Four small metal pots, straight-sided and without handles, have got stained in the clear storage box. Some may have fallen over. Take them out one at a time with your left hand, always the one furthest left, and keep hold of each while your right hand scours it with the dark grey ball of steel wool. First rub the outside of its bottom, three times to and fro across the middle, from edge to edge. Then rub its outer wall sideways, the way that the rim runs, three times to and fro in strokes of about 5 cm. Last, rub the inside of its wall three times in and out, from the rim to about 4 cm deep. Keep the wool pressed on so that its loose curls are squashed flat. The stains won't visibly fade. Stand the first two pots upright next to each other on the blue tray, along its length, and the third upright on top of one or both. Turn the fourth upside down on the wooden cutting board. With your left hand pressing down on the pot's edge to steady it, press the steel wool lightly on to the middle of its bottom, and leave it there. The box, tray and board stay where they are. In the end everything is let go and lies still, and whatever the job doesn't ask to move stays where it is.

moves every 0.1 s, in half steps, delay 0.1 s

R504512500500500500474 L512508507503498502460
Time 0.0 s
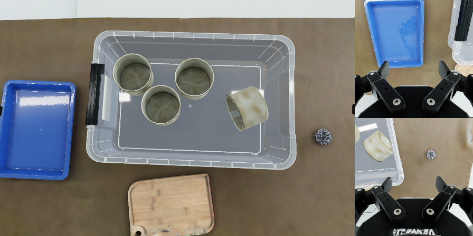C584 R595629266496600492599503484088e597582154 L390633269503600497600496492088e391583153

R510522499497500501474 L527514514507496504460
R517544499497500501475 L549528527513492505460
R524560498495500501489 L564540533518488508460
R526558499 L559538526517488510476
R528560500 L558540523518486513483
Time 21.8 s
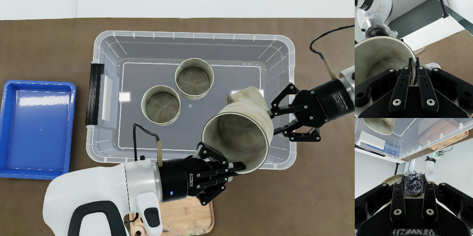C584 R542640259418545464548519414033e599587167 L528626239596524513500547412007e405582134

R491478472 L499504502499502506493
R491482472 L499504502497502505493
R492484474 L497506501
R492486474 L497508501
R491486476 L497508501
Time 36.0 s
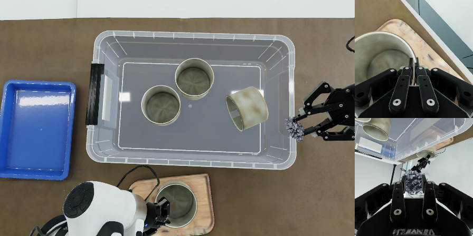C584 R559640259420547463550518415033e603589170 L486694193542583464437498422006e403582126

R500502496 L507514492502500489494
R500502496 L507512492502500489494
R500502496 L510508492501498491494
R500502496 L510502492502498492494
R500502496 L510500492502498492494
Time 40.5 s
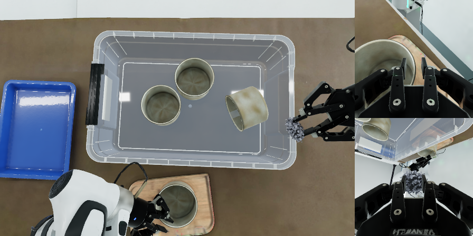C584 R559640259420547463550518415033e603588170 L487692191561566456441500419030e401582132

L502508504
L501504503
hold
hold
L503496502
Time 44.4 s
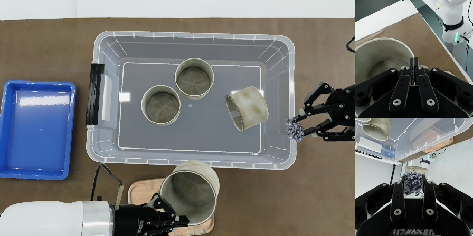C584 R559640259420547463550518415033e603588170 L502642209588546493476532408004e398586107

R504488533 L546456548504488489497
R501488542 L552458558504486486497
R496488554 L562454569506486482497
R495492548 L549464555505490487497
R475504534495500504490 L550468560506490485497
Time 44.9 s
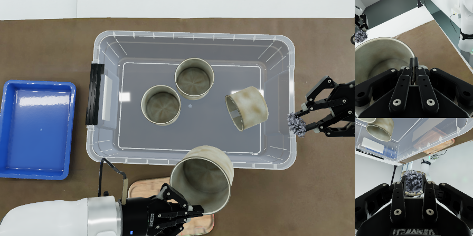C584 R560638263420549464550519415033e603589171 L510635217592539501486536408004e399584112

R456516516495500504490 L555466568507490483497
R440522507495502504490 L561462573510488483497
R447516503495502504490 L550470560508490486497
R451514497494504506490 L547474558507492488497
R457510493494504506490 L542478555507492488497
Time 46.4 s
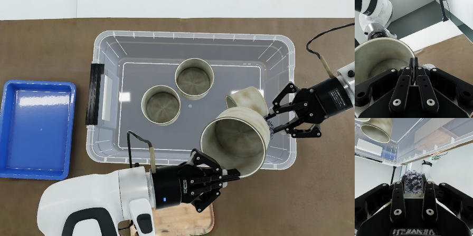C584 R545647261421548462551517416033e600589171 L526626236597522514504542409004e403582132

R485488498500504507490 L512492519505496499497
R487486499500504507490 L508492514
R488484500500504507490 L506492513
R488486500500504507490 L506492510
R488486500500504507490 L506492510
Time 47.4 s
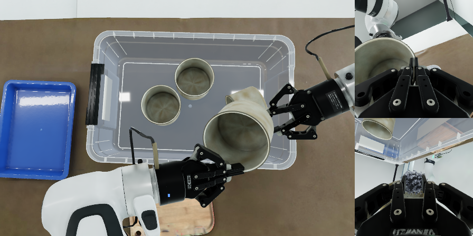C584 R543646260419545464548519414033e599588170 L527625238597521516505544410004e403582134

hold
hold
hold
hold
hold
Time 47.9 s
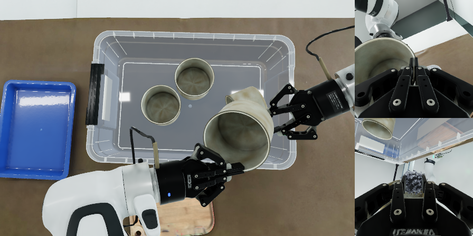C584 R543646260418545464548519414033e600588169 L528625239597520516505544410004e403582134

hold
R497486494 L499498497
R494476487 L499496497
R491468483 L497496498
R493468480 L497496498498500499497
R494470478 L497496498
R497474477 L497496498
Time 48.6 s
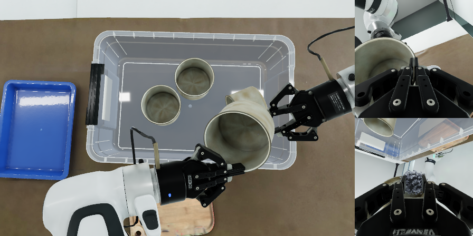C584 R542642259418545465548521415033e599587168 L528625238597520516505544410004e403582134

R497478477494500499490 L495496497
R497478477494500499490 L495496497497498501497
R497478477494500499490 L495494497
R496478479494500499490 L495498497
R496480479494500499490 L493500496
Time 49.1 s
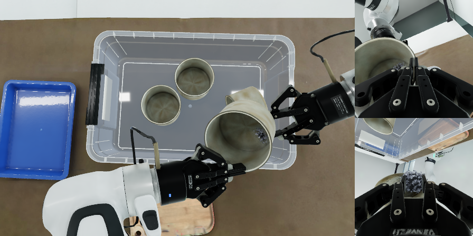C584 R542640258418546465548521415033e599586165 L528624238597520516506544411004e403582134

R495480481494498499490 L492502498
R494482483494498499490 L492504498
R494484483494498499490 L492506498
R496484484493498500490 L492508498
R496484484493498500490 L493508496
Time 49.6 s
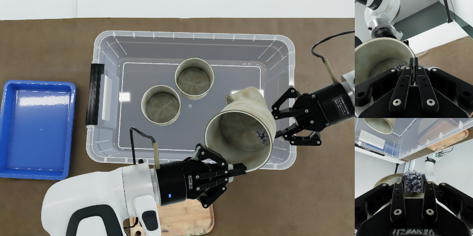C584 R542639257418546465548521415033e599586165 L528623238597520516506543410004e403582134

R496486484 L493510496
R495486488 L495512497
R496488491 L494514499
R497490494 L495516501
R498492496 L496516502
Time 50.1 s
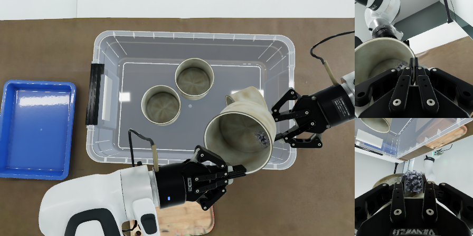C584 R542638256419546464548518414033e599586164 L528622238597520517507544410004e403582133

R498492496 L498518503
R497494498 L498518503
R498494499 L498518503
R498496499 L500518504
R498496499 L501518503
R498496499 L501518503
R505496496 L501516503
R512498495 L501516503
R487504511 L501516503
R459510527 L501516503
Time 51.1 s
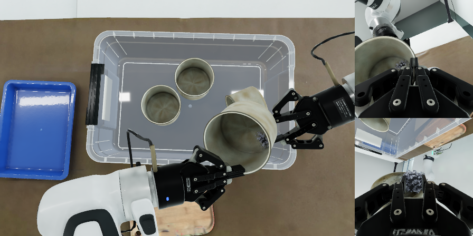C584 R542638255419545463549518415033e599586164 L527622238597520517507544410003e403582132

R454512531 L502516501
R431518545 L503516499
R415520557 L506518497
R407522566 L508518495
R400522575 L510520494
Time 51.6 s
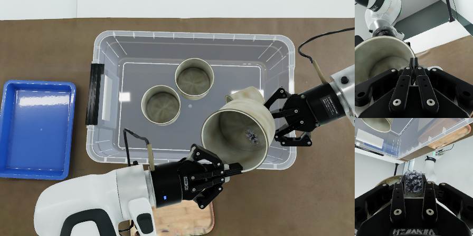C584 R535640257419546464548518414033e597586166 L526622239596520518508544411003e403582132

R397520581 L511522493496504502497
R401518581 L512522491496506502497
R451506552 L513522489496506502497
R498494522 L513522489496506502497
R537484501 L513520489496506502497
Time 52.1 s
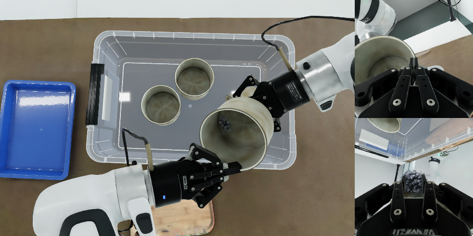C584 R523643264419546463549517415033e596590173 L525622239596520519508544411003e403582132

R561478483 L513520489497506501497
R578476470 L511520493497506501497
R582480460 L509520496497504501497
R583486454506502501490 L508520498
R582490448506500501490 L508520498
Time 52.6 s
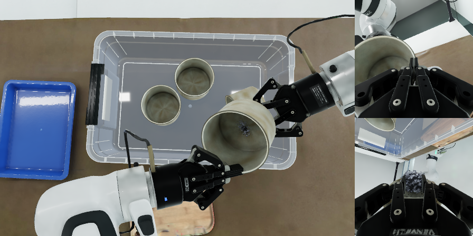C584 R534639260419544462548516414033e598588170 L526622238596520518508544411003e403582131

R580492447 L507520500
R532506477 L507518500
R484518507506498497490 L506520501
R448528530505496496490 L506518501
R423536548505496496490 L506514501
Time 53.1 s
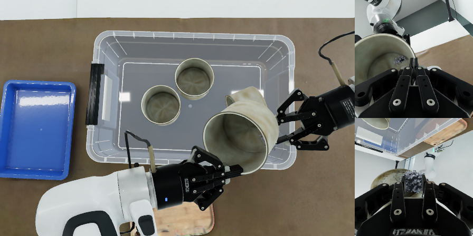C584 R542636255418544464547518414033e599586164 L526623238596521518508544410003e403582131

R407538559 L509508501
R401534565 L511510497
R398530570 L514510496
R395524575 L515510495
R395520575 L516510493497506501497
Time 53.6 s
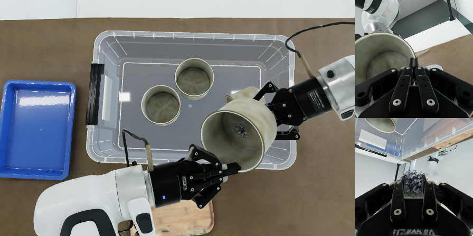C584 R529642262419546464548518414033e597588169 L525623239596521519508544410003e402582131

R443506545 L516510493497506501497
R493494517 L517510491497506501497
R534484494 L517510491497506501497
R559478479 L516510493497506501497
R576476466 L515510495
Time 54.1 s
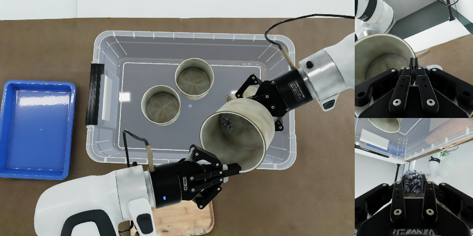C584 R526642264419545462549516414033e596590173 L526623238596521518508544410003e402582131

R581480457 L511510497
R583486449 L510510499
R583490447 L509508501
R581494446 L509508501
R531508474 L509508501
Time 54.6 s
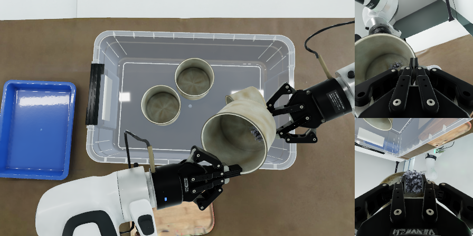C584 R540637257418544463548517414033e599587167 L526623238596521518508543410003e403582131

R484520504506498497490 L509508501
R448534530505498496490 L509508501
R423540548505496496490 L511506502
R405542558 L512506500
R401538565 L514506496
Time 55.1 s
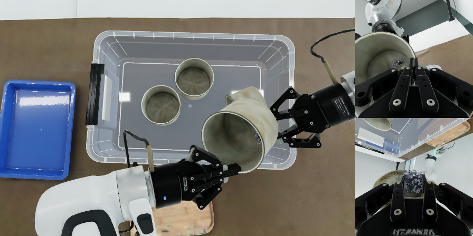C584 R539637257418545465547518414033e598586165 L525624238596521519508543410003e403582131

R398530570 L515508495
R395524572 L515508495500506500497
R396518573 L516508493500506500497
R443506545 L517508491500506500497
R491494515 L517508491500506500497
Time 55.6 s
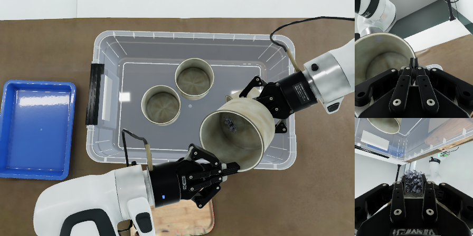C584 R525643264419546464548517414033e596590172 L525623239596521519508543410003e403582131

R529484494 L517508491500506500497
R555478477 L517508491500506500497
R575476463 L515508495
R579478456 L513506498
R582484448 L512506500
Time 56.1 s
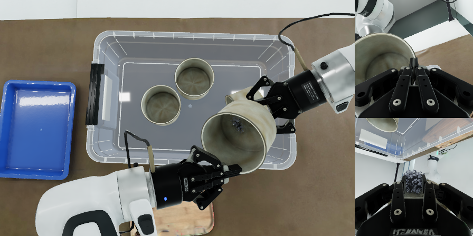C584 R531640262419545463548516414033e597589172 L526624238596521518508543410003e403582131

R581488446 L509506501
R579494445 L509506501
R564524454515494495490 L500514500492502509497
R550556467523492488490 L490522497486502520497
R534582490533486483490 L478530494479500532497
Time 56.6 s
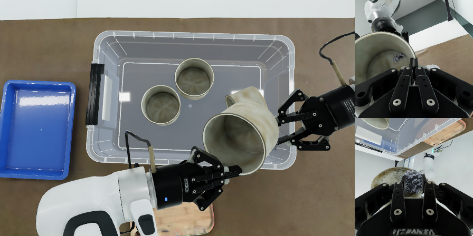C584 R544636254418544463548519415033e599585163 L526625237596523517506541409003e403582131

R528594512539484477490 L466528494475496539497
R507588539546482474490 L461522495475490543497
R489582561547480472490 L457514493476488544497
R469576572546478469490 L461504491480488542497
R459570581545476471490 L465500489481488540497
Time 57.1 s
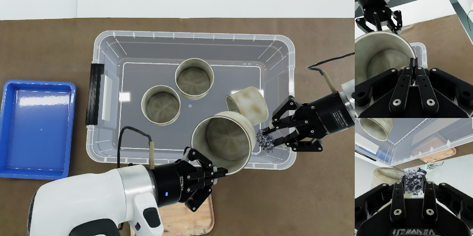C584 R543647255428561467560531426033e597584160 L519636236584553512500522402003e403582130

R470558575535480476490 L474492489485492529497
R465556579532480477490 L476492490485492529497
R461558586532480477490 L476496490486492531497
R460560588531480479490 L477496491487492530497
R444556583530478481490 L479494492487490530497
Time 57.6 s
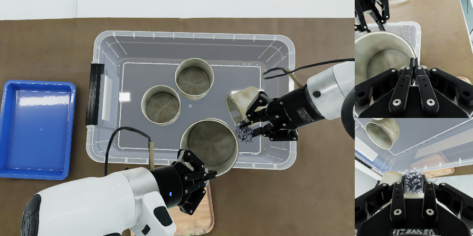C584 R533651260439574472570535438033e594585162 L515639234571569510503512401003e404582129

R434554580528476480490 L478496494487490530497
R431550578529476478490 L478498494488490532497
R423544571528478480490 L479498497489490531497
R423538564526480480490 L482498499490490529497
R440534558522486483490 L487496502491492523497
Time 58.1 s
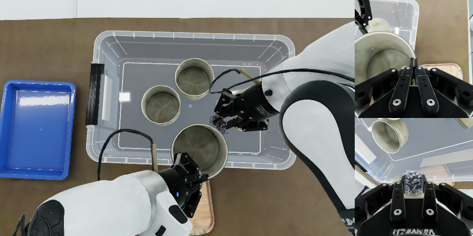C584 R519654264450583476581535452033e589587167 L510643232555583508509504400003e405582129

R450528549517490487490 L492492505493494517497
R460522544515494490490 L498490508496498511497
R469522540511496493490 L500488512495498509497
R477522531510496494490 L504486514
R483522525509498493490 L507482516
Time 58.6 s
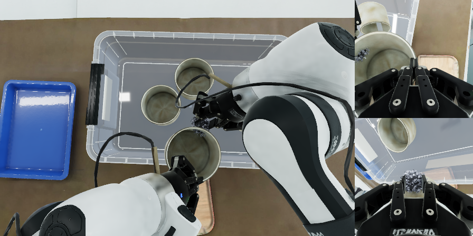C584 R509654264455586478584534459033e586588168 L508645230546589506513500401003e406583129

R486524520509498493490 L508480518
R489522514508498495490 L508480518
R489522510506498494490 L508482518
R489522503506498494490 L507488516
R489520496506496494490 L505492512
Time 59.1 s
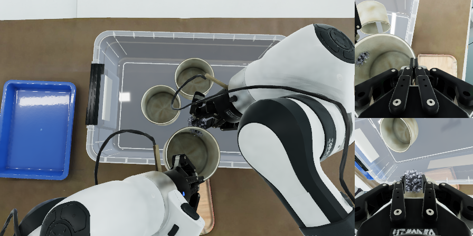C584 R508654264454587479584534458033e586588168 L508644231545589505513499401003e407582131

R488520493506496494490 L503496511
R488520493506496494490 L504496509
R488520493504496493490 L504498509
R490520494504496493490 L504498509
R490518494504496493490 L503498511
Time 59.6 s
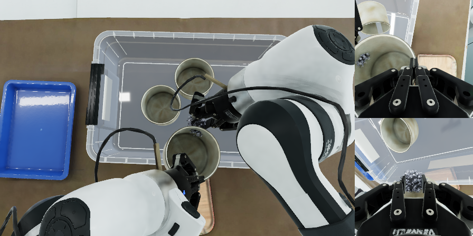C584 R507654264455587480584534458033e586588168 L508643231545589504513498401003e407582132

R490518494504496493490 L503496511
R490518494504496493490 L503496511
R490518494505496496490 L503496511
R490518494505496496490 L503496511
R463508499505496496490 L503498511505502508497
R436498506505496496490 L500498512506502517497
R415488510503496495490 L503498511505502524497
R446500510503494495490 L505496515505502524497
R483518506502494497490 L509498519503504523497
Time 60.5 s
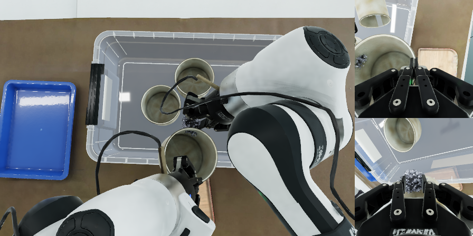C584 R502651264456588482584534458033e585588168 L507643230533594506514502401003e407583134

R523538493499492497490 L511498521502504513497
R552550482499494497490 L514498520501504505497
R548548482499492497490 L508498518
R556544464501492498490 L501498514
R561540448502494501490 L497498512
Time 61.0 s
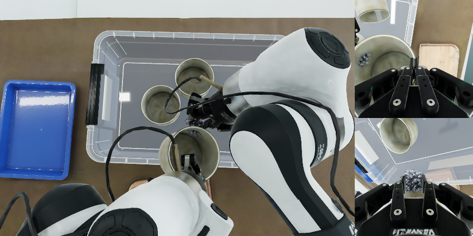C584 R507655263457588481585532458033e585588167 L509644231527596505512502401003e407583140

R549534452502494501490 L493496512
R513518478503494499490 L494496515506500501497
R474504505504494500490 L493498517
R441490533504494500490 L499500506
R417484542504494500490 L503502502
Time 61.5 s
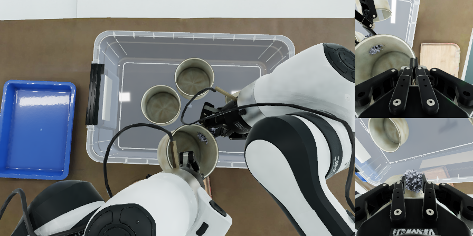C584 R513657259457588480585532458033e587585162 L507643232527596505512502401003e407583141

R393478544503494502490 L505506499
R376474541502494501490 L509508493
R416490525501492503490 L518508490502506497497
R458504508498492503490 L523506488503508495497
R493514489497494505490 L529506487504508493497
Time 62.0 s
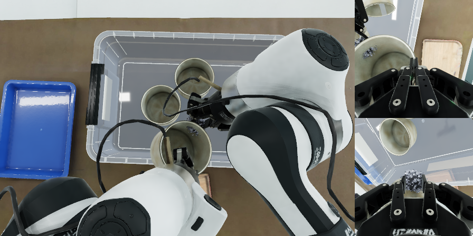C584 R507655264459589482586531459033e585588167 L504643234524597506515502401003e407583142

R519522476499494506490 L529506487504508493497
R539530462499494506490 L528506488504508493497
R556534449502494504490 L525506489504508493497
R524520475503494502490 L521506492503508495497
R486504508506496501490 L515508490502506497497
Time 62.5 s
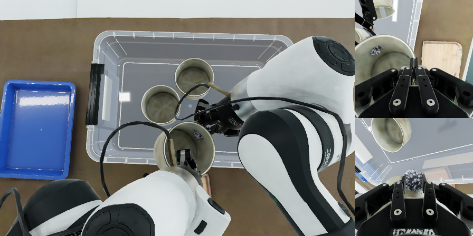C584 R512657260458588479585531458033e586587165 L507642233525596507513503401003e407583141

R446490533508496502490 L508508495
R419484547505496503490 L505510499
R394476549505496503490 L506510497
R373472546503494502490 L508510495
R409488528502494504490 L510510492
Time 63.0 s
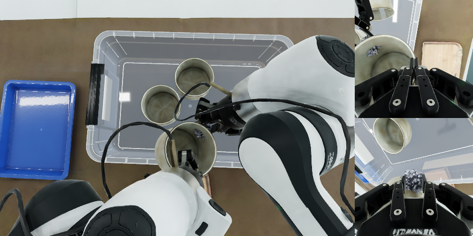C584 R510655262459589482585531458033e586586164 L507642233526596507513504401003e407583141

R451504508499494506490 L512510491
R489516487499494506490 L516508489500504496496
R518524473499494506490 L513508494
R543532458500494504490 L507506500
R562538446501494503490 L504506505
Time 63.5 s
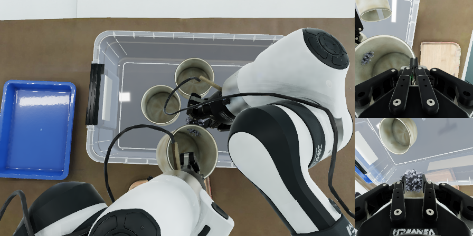C584 R507655263457588481585532458033e585588167 L508643231526596506512503401003e407583141

R531524472502494501490 L498504511
R492510498503494499490 L494504515
R449494523504494500490 L491504511
R422486538504494500490 L493506508
R398478539503494502490 L496506507
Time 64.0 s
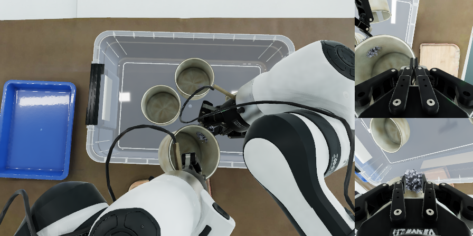C584 R512656260458589481585532458033e587586164 L508643232527596506512503401003e407583142

R377470539503494502490 L499506502
R384474531502492504490 L499506495503508499497
R396478522501488505490 L499506486502512501497
R416476520507482504490 L489506479502524501497
R447482522510476499490 L467506481500532504497
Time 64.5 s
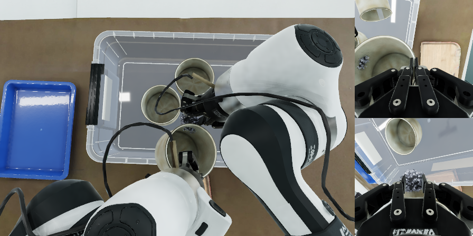C584 R500651266457589484585534461033e584589169 L508643231526596505509502400003e406583142

R478478522515470495490 L442506480499542506497
R507478527521464492490 L422504475497546510497
R526476515524460491490 L410500472496548511497
R537476504528458488490 L405496467496548511497
R544476480529460487490 L404492462494548510497
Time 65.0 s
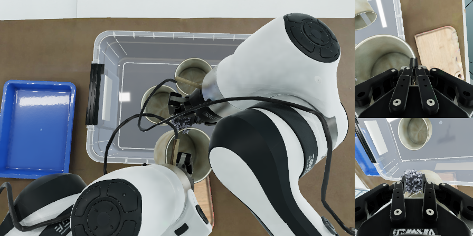C584 R498643265460590485590537478033e583589169 L501645229524597495480500402003e406583142

R550474458530460485490 L406490458493548508497
R546480439530462485490 L412488457491548507497
R541488431530464485490 L422488451490546506497
R535502449526472487490 L441488451491536504497
R525510450526472487490 L447486452490534501497
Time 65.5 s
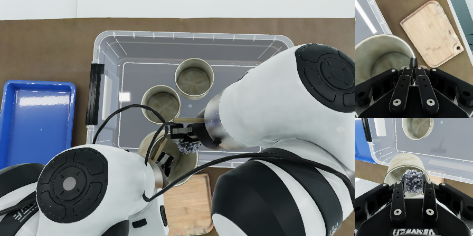C584 R501635252466593488594534503033e584584158 L486646228516598485451495413003e404582141

R514514453526472487490 L447484452490534501497
R506516462526474487490 L447484452490532501497
R491516460528474488490 L448482455488532500497
R482516459528472488490 L448480455488534500497
R477516461527472490490 L448480458487534499497
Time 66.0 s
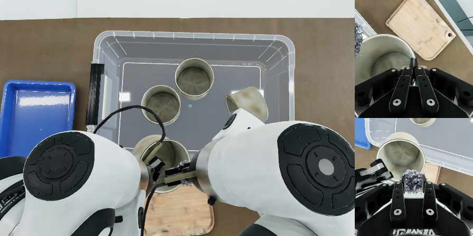C584 R499633234473596491594528521033e586581143 L478646225512597477431491428003e404582142

R468518465527472490490 L450480459487534499497
R460520469527472490490 L451482462488534497497
R454522475527472490490 L451482464488534497497
R470518496523478493490 L464484467488524500497
R470520508522480494490 L467484469488522500497
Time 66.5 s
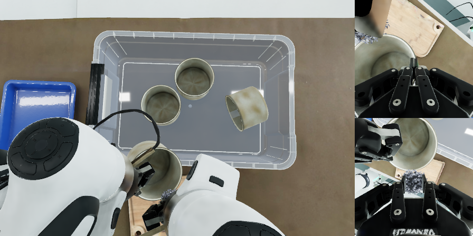C584 R490635220479598495591521536033e586580136 L470646223509595470417490444003e403582142

R473520519519484495490 L469484470488522500497
R470522519519484495490 L470484473488522500497
R469522521518484497490 L470486476490518501497
R471518525517486499490 L474486478490516501497
R474518531515488497490 L476488479492514502497
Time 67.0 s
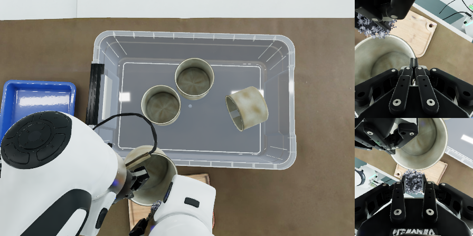C584 R486638216481598498589518542033e586580135 L468646222508594467412491453003e402582143

R477518535514490499490 L477486480491512504497
R476518537513492498490 L477486480491512504497
R475520539512492500490 L476486481491512504497
R473520538512492500490 L474486480491512504497
R472520539512494500490 L476486481492512505497
